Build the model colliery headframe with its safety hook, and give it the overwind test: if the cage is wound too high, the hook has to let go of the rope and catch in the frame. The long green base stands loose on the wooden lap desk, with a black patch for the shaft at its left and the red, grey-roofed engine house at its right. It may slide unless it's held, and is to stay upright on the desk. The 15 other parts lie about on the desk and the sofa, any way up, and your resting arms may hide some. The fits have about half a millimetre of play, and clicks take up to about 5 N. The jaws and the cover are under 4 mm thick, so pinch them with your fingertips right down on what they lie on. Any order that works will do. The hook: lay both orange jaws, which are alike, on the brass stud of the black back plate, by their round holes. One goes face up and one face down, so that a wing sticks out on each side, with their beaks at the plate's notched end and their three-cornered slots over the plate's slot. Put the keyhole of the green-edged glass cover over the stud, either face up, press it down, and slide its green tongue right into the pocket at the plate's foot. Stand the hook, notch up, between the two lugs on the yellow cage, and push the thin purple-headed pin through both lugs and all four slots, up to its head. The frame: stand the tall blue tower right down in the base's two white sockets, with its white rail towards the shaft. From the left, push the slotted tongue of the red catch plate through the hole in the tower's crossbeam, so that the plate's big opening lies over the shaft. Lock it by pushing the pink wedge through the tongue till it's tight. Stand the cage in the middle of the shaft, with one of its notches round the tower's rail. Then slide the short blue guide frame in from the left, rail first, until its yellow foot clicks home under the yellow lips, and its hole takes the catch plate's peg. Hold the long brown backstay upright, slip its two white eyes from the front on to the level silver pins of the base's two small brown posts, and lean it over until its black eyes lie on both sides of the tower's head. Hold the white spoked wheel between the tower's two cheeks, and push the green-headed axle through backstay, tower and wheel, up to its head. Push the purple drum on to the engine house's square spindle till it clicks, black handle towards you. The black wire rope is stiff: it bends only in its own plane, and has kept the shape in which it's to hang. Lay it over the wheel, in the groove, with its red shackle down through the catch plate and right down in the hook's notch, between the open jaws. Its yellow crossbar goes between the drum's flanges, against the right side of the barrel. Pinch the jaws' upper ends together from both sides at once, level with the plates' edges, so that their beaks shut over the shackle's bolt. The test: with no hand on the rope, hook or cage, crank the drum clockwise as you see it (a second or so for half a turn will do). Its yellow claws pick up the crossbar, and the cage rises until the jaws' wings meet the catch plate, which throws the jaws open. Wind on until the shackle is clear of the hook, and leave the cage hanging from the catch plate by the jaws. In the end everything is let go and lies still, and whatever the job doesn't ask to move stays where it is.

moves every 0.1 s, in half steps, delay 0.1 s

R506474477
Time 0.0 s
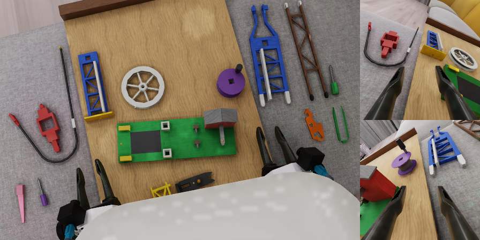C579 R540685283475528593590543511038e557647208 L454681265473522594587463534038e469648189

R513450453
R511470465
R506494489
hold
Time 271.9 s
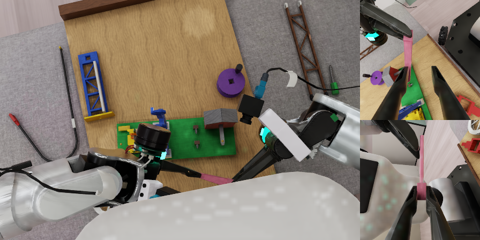C579 R516644252426523436505596528009e583623248 L504643253576565496471528408028e433603236

R502496502
R504496503
R504494503
R501494504
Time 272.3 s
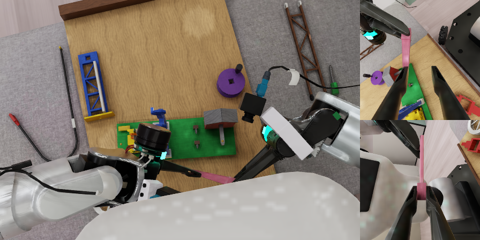C579 R517643253426523437505596528009e583622248 L504643253576565496471528409028e434603236

R501494504
R501494504 Le503486505
R501492504 Le503486505
R501492504
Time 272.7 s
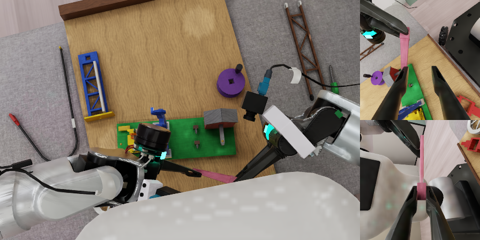C579 R518643253426523436506596528009e583622249 L504643253576565496471528408028e434602236

R502492502
R500492502
R498494502
R498494502
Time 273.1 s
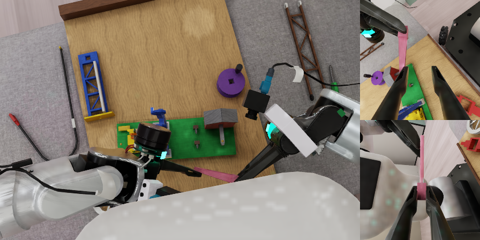C579 R518642254426524437506596528009e584621249 L504643254576565496471529409028e434601237

R498494502
R498494502
R498496500
R498500498
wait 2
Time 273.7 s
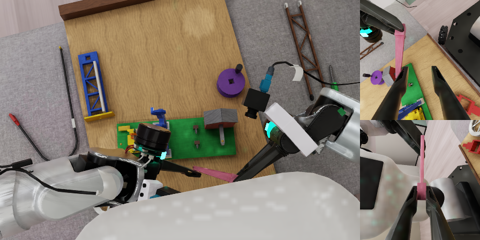C579 R518641254426522437504596529009e584621249 L504643253576565496471528408028e434601237

R506508499
R512512498
R514514498
R510508500
R508506499
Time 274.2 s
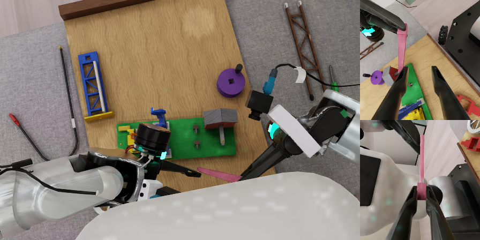C579 R520643254426523436505596529009e584621248 L504643253576565496471528409028e434601237

R510508500
R510510500
R510508500
R508508499
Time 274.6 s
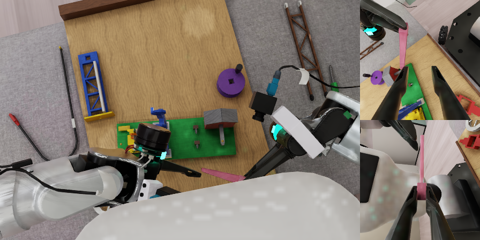C579 R521645253426523436505596529009e585621247 L504643253576565496471528409028e434601237

R508508499
R508506499
R508506499
R506506499
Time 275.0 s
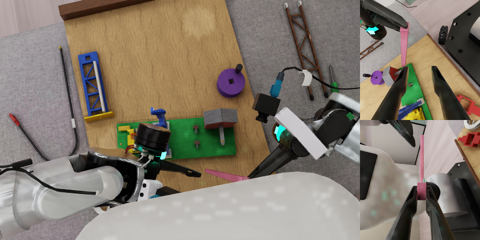C579 R523646253426523436505596529009e585621247 L504643253576565496471528409028e434601237

R506504499
R506504501
R504504501
R504504501
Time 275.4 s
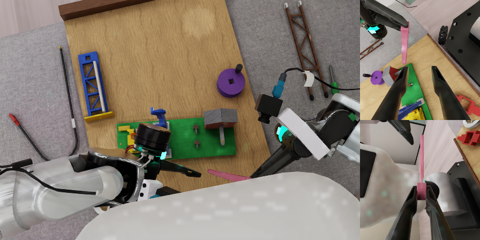C579 R524646253426523436505596529009e586621246 L504643253576565496471528409028e434601237

R504504499
R504504499
R506504499
R506504501
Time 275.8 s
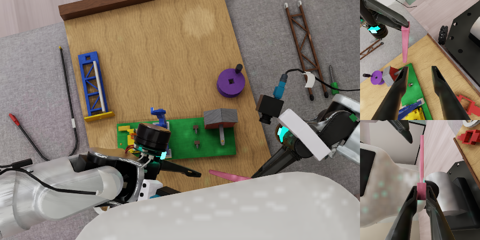C579 R524647253426523436505596529009e586621246 L504643253576565496471528409028e434601237

R506504501
R504504499
R504504499
R504504501
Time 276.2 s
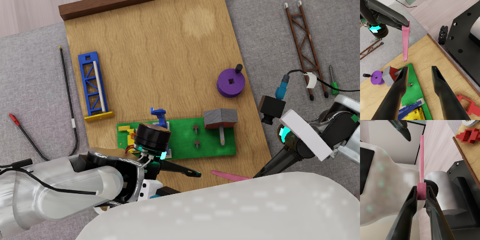C579 R525648253426523436505596529009e586621246 L504643253576565496471528409028e434601237

hold
hold
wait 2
L500500502500496502500e500500500
L500502510499488504500e500498500
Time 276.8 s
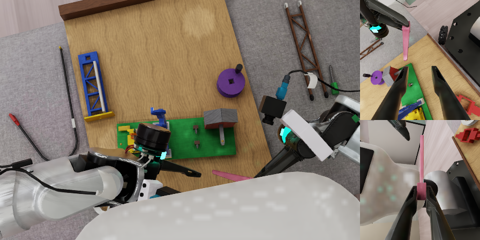C579 R525648253426523437505596529009e586621246 L504643254576565497472528408028e434601237

L499504518499476508500e502496502
L494510525498466514500e504492503
L488514528493458519500e503490505
L476520527488450525500e503490505
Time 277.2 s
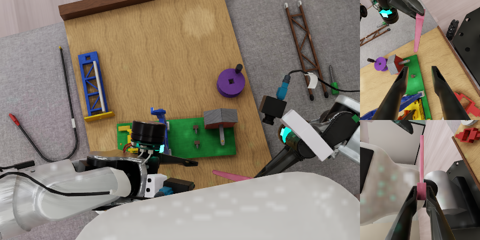C579 R525648253426523437505596529009e586621246 L503645258570571511489525404028e434600237

L463526519483444532500e503490505
L452530507476442539500e505488505
L443532489469442542500e505488505
L433530472463444545500e506488503
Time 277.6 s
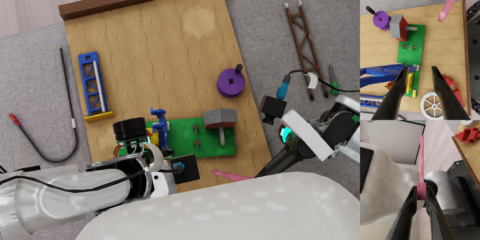C579 R525648253426523437505596529009e586621246 L494651262542588524526513404028e435598238

L432524455458448548500e506488503
L435514446459454546500e505490505
L444506441462460541500e504490503
L454500443466466535500e504492503
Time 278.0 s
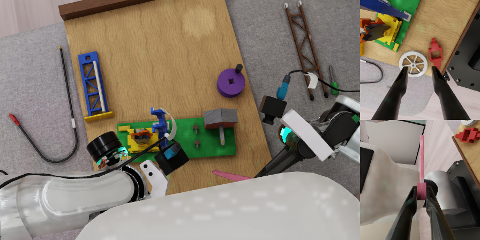C579 R525648253426523437505596529009e586621246 L480655253504600505558501418028e436595239

L467496453473476528500e504494503
L480496471483488516500e502496502
L492498487493496505500e500498500
L497500495
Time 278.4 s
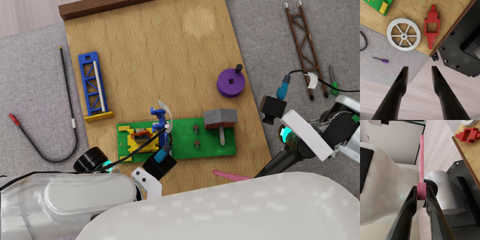C579 R525648253426523437505596529009e586621246 L475655245489599489569500428028e437594239

hold
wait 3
L509492497
L518486501
L540472506
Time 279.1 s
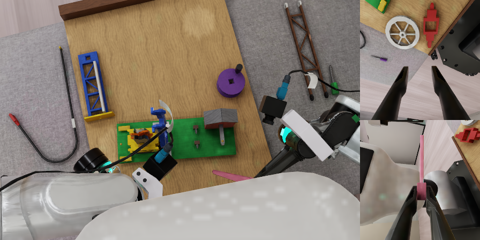C579 R525648253426523437505596529009e586621246 L476654245488599488570500428028e438594240

L553460508
L536474505e534476517
L510492501e515482506
hold
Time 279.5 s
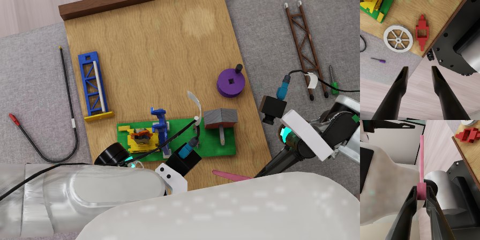C579 R525648253426523437505596529009e586621246 L483648246488599488570499428028e443591243

hold
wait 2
L503516505498498500500e507510505
L510554512496496499500e518536517
L514602514496494499500e531568523
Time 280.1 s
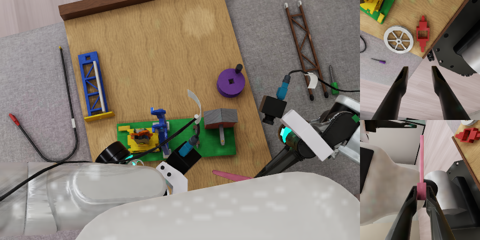C579 R525648253426523437505596529009e586621246 L483651247488599488570499429028e445593244

L515636506e541590520
L511644492498502502500e545594511
L509624481500506502500e542582502
L507578481500506502500e529554496
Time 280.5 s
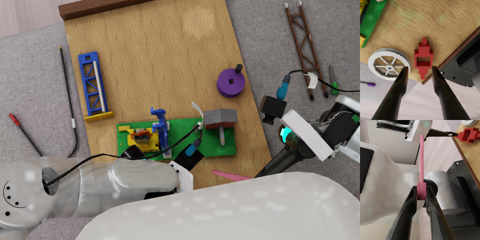C579 R525648253426523437505596529009e586621246 L486677248489599487571499430028e452608247

L504530488e512524498
L500506498
hold
hold
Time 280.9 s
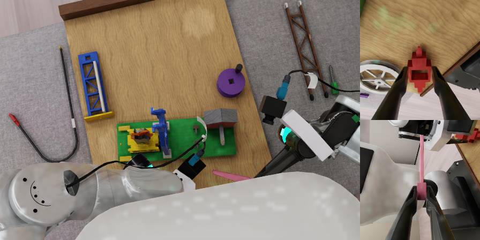C579 R525648253426523437505596529009e586621246 L487684246488598487570499428028e455614247

hold
L500504500
L500506500
L500506500
L500504500
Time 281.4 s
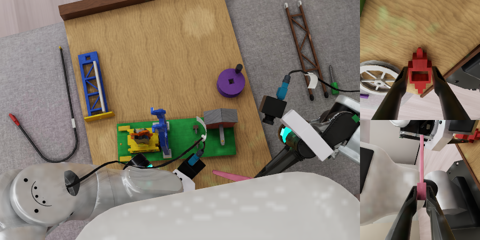C579 R525648253426523437505596529009e586621246 L487685246488598487570499428028e455614247

L500504500
L500506498
L500506498
L500506498
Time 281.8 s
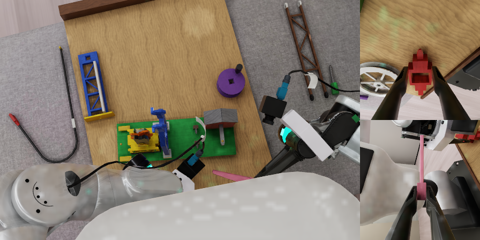C579 R525648253426523437505596529009e586621246 L486686246488598487570499428028e455615247

L500506500
L500506500
L500506500
L500506498
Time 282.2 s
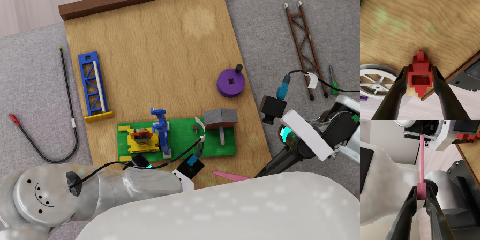C579 R525648253426523437505596529009e586621246 L486687246488598487570499428028e456615246

L500506498
L500506498
L500506498
L500506498
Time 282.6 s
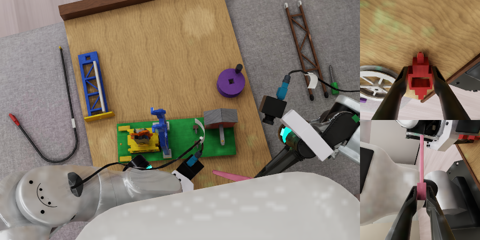C579 R525648253426523437505596529009e586621246 L486688246488598487570499428028e456616246

L500506500
L500506500
L500504498
L500504498
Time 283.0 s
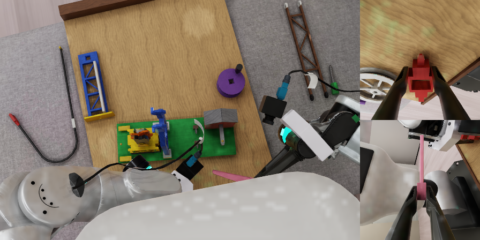C579 R525648253426523437505596529009e586621246 L486689246488598487570499428028e456617246

L500506498
L500506500
L502504500502500500471
L502502500502500500471
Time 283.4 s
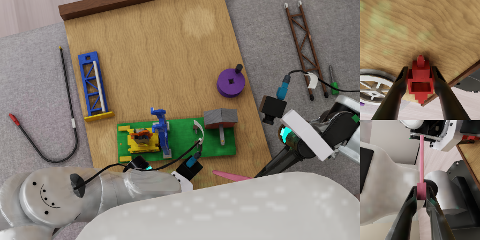C579 R525648253426523437505596529009e586621246 L486690246488598487570500428024e456617246

L500500498500500500481
L500500498500500500481
L500500498500500500481
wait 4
R492500499498506502491
R486502500498514502491
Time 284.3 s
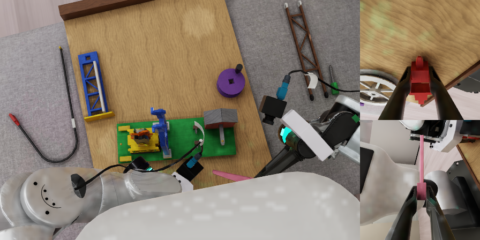C579 R525648253425522437505596528009e586621245 L486690246488598488570500428020e456618246

R478504499495522503491
R474504500495528505491
R480504499495522503491
R480502499495522503491
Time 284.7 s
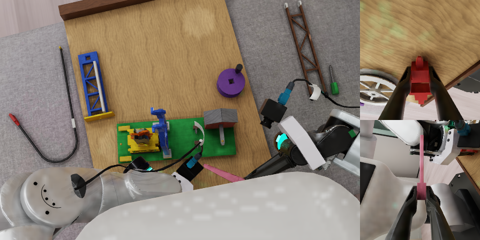C579 R521649253416518450506597524009e587622243 L486690246488598488570500428020e456618246

R474500500495526505491
R478500499495520503491
R476500498495520503491
R472500500495526505491e497520479
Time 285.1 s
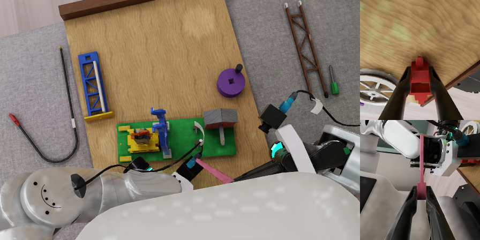C579 R516649253408514464508598520009e588624241 L486690246488598488570500428020e456618246

R476500498495522505491e497520481
R476500498495522505491
R474500500495526505491
R478498499495522503491
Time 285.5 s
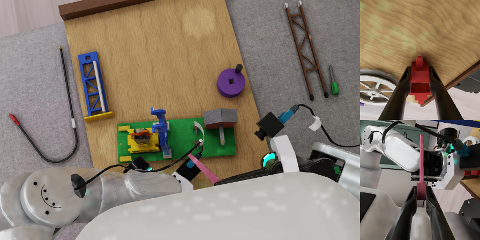C579 R511649253402510481507599515009e587627237 L486690246488598488570500428020e456618246

R476498498495522503491
R471498502495526505491
R476500498495522505491
R478502497495522505491
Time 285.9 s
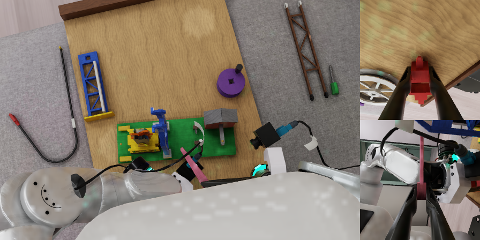C579 R505649254400507498507599510009e585631234 L486690246488598488570500428020e456618246

R476502498495526505491
R478502499495520505491
R482506497495520505491
R484510500495522503491
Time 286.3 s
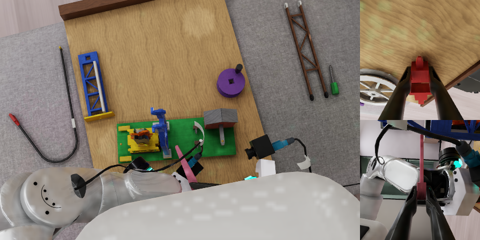C579 R501650254401503515504600506009e582636231 L486690246488598488570500428020e456618246

R484512498495520503491
R488508500497514504491
R492508499498512502491
R492508501498514502491
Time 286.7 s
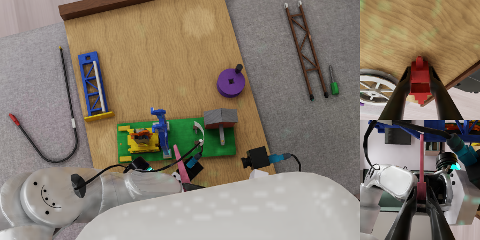C579 R498652254404502528503600504009e579639227 L486690246488598488570500428020e456618246

R492510499495514503491
R492510499497512504491
R492510501498510502491
R494506501498508502491
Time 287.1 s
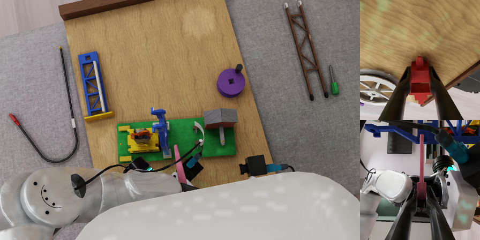C579 R497654254407501536501600501009e576641224 L486690246488598488570500428020e456618246

R496504501500506502491
R495502503
R493500505
R493500507500502500491
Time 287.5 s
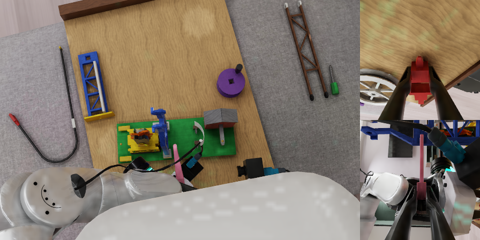C579 R496655254408500540500600501009e575643223 L486690246488598488570500428020e456618246

R495500505
R497500506
R497500508500502500491
R497500508
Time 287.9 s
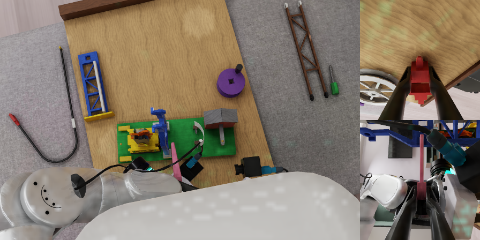C579 R495655255408500540501600500009e574643224 L486690246488598488570500428020e456618246

R497500506
R495500505500504500491
R495500505
R497500506
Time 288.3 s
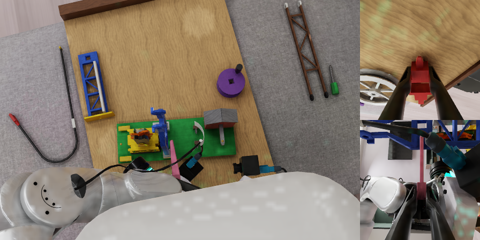C579 R494655256409500542500600500009e573643224 L486690246488598488570500428020e456618246

R497500506
R495498505
R495498505500502502491
R497500506
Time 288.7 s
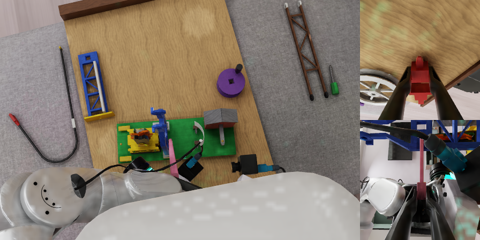C579 R494655257409500542500600500009e572644224 L486690246488598488570500428020e456618246

R499498504
R499498504
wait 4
R507490497 L500496500
R513480494 L500492500
